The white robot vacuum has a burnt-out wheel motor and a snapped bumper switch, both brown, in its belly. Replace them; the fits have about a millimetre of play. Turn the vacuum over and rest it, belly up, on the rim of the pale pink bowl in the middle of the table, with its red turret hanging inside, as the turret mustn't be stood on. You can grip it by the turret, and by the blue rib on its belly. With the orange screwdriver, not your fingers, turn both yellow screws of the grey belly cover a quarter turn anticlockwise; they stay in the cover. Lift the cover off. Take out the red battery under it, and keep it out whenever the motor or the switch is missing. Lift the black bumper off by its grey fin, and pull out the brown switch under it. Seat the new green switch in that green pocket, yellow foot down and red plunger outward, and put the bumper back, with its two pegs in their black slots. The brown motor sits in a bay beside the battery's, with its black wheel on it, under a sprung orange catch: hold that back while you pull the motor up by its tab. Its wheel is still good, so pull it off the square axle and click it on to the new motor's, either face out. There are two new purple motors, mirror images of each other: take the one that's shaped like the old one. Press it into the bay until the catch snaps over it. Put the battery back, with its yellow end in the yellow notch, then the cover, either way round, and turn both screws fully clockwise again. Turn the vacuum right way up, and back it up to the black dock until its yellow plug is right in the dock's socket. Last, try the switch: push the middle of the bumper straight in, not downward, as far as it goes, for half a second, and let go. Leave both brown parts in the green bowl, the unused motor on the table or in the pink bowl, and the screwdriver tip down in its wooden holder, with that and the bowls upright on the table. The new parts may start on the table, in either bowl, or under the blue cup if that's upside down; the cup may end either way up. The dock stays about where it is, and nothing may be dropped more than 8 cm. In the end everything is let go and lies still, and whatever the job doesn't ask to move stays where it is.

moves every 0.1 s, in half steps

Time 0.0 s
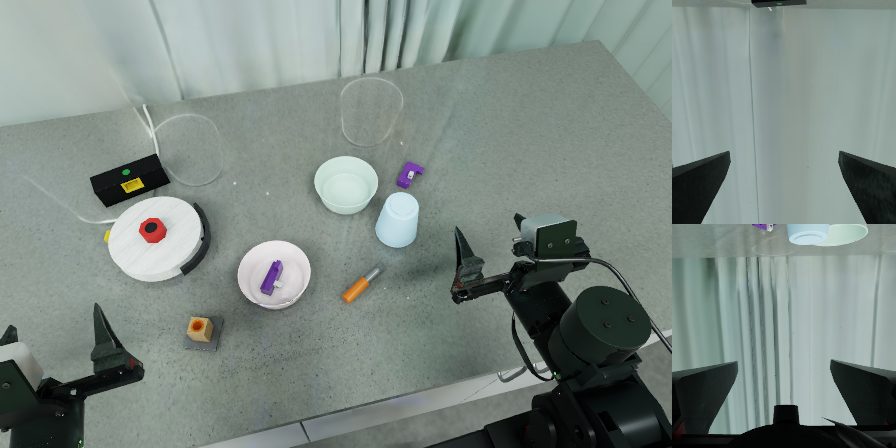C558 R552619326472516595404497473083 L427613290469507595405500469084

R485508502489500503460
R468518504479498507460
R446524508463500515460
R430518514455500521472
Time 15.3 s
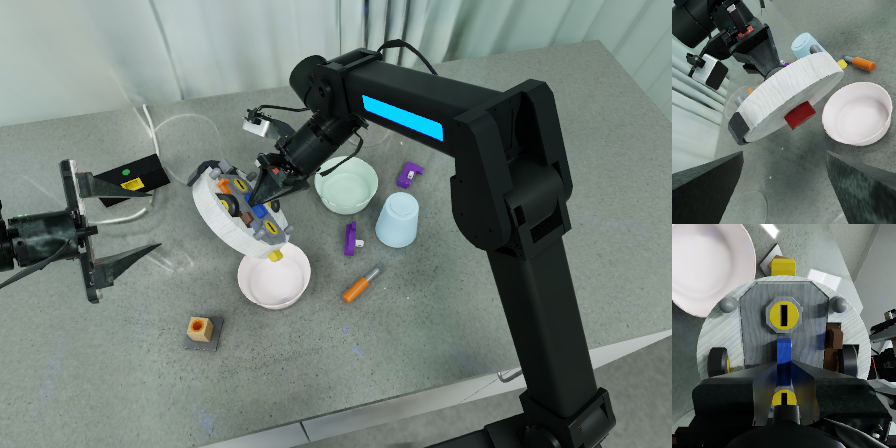C558 R473635341433565464462428441012 L442621326572547551510566425064

R523538475567452458490 L446540440540512588500
R523536477562446457490 L444538437536514589500
R526534480560444456490 L441538436532514589500
R528534481556440455490 L439536434527516592500
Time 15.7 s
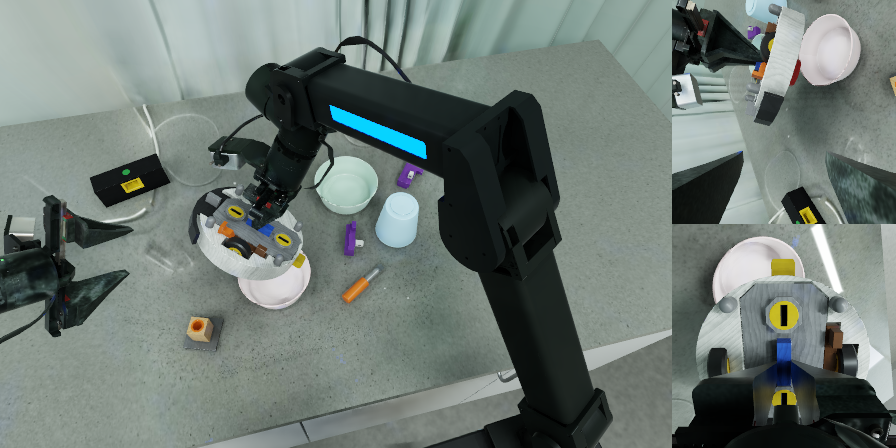C558 R474639335461588474478463410012 L436623314552560561469580448064

R529536483554438453490 L437534433522516593500
R526532486550438453490 L437532433517516596500
R526534488550436453490 L436532431513516597500
R526542495542446460490 L434528428507516597500
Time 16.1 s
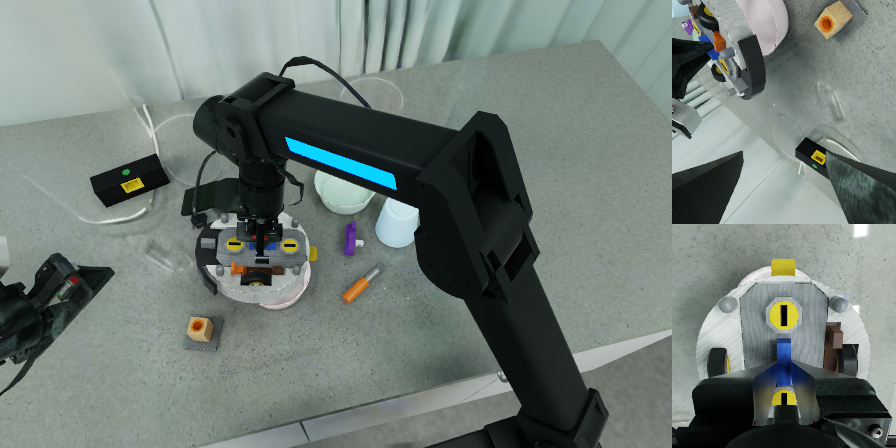C558 R475644330488599489513491401012 L429624302526569568426559468064

R523548500534458466490 L434526428503516596500
R525554509521478475490 L438524431498514591500
R525554513513492481490 L441520434497512586500
R526536518510500486490 L450520447494506567500
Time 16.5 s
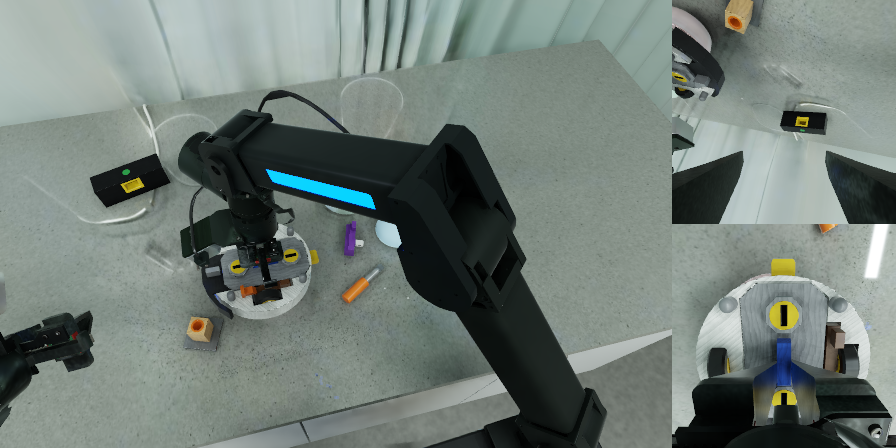C558 R475652327496600495527496404012 L423624292500569572403518482064

R524518519512502487490 L457516459493502550500
R522508518512502487490 L466516474492496531500
R522506516512502487490 L472516482491492518500
R525506515510502486490 L475516487491490512500
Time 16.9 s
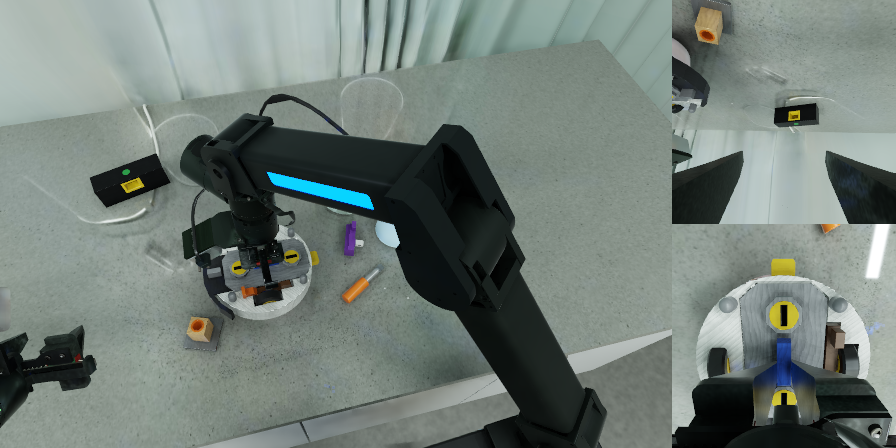C558 R475652328496600496527497404012 L421624289493568573401506486064

R524506517510502486490 L476514487491490510500
R521506514509502490490 L476514487491490510500
R514506508506502491490 L476516487491490510500
R509502506 L480512490492490508500
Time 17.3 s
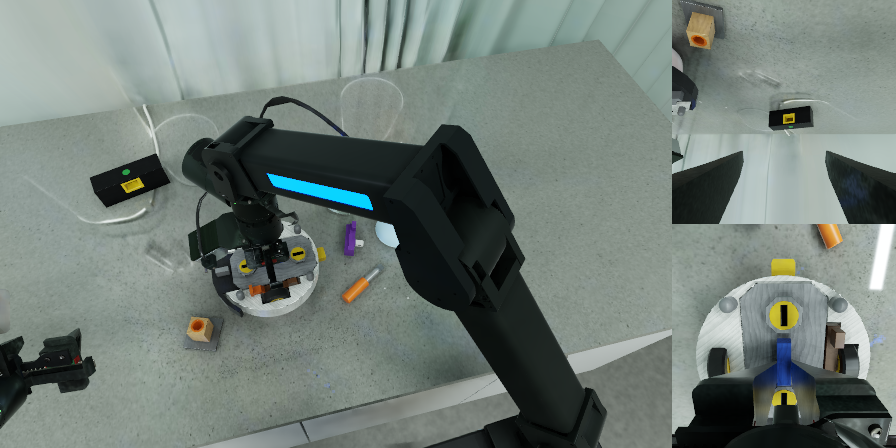C558 R478653329501600499527499404012 L419626288490569572401502484064

R503498505 L485506494495494505500
L493504496
hold
hold
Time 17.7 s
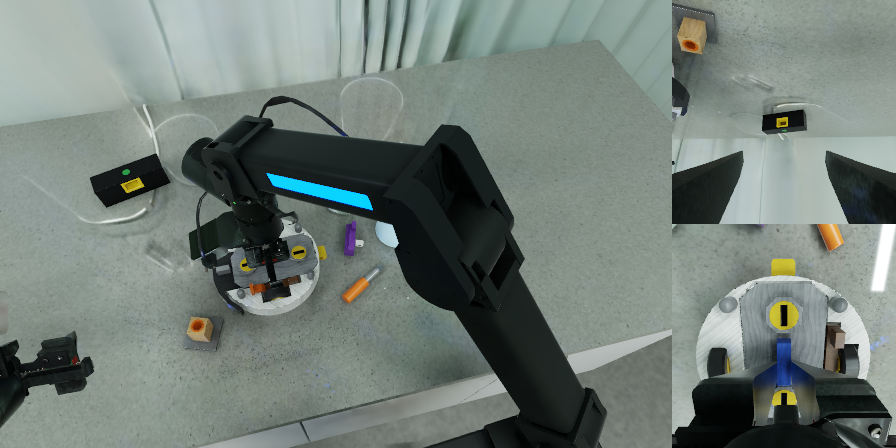C558 R478653330501600500527500404012 L418626288488570570402501482064

hold
hold
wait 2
R502510501499498502490
R504518501
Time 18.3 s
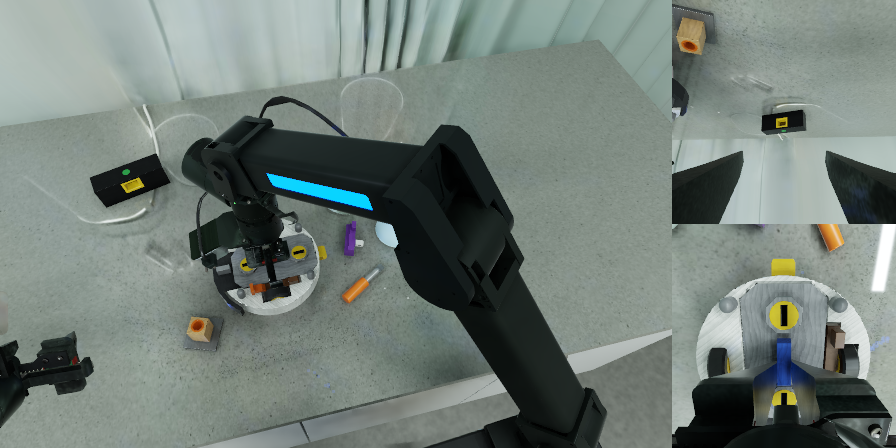C558 R478654330502600500526500404012 L418626288487570570402501482064

R506522500498498501490
R504520499
R502514499
R501508496
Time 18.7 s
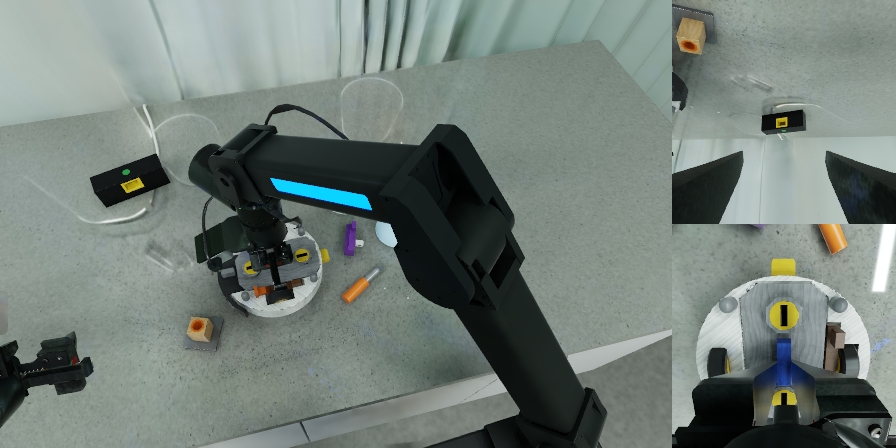C558 R479656330501600500526500404012 L418626288487570570402501482064

R501504496496498501525
R501504496496498501525
R501504498498500499519
R501504498
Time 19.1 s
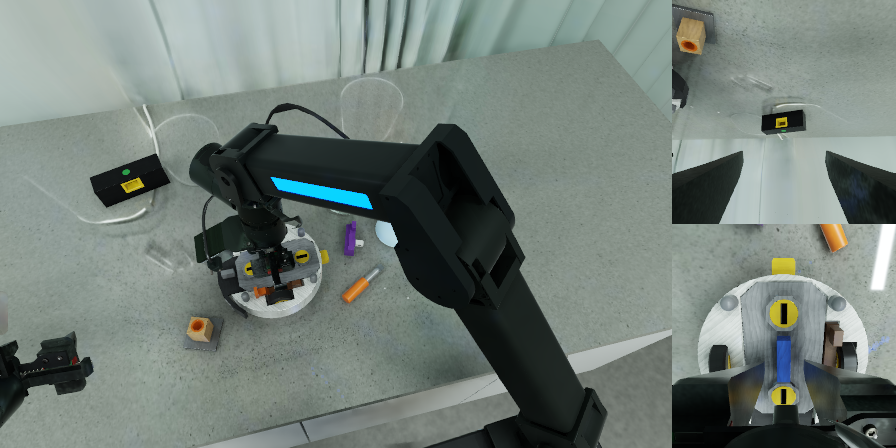C558 R479656330500600499527499404035 L418626288487570570402501482064

R502504499
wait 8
R503482497
R505462495499498498500
R503448497498498501500
